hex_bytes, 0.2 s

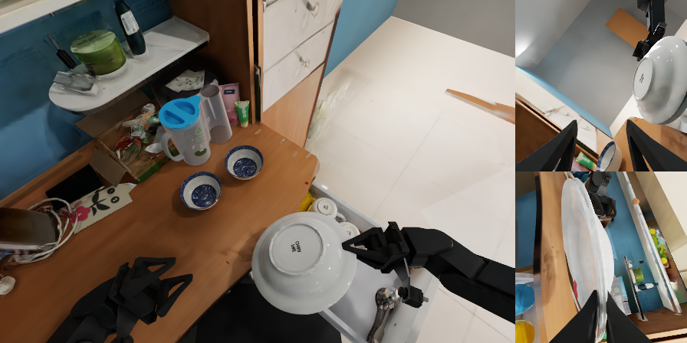R 175 485 101, -100 0 2, 1 -96 28, 7. L -148 440 50, 89 -25 39, 42 80 -43, 49. Base. Camera 646, -1 86 50, 100 2 0

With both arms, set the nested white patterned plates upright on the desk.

83587A8FA6EA826960FFF8A98177EE8E98F6808803800800800
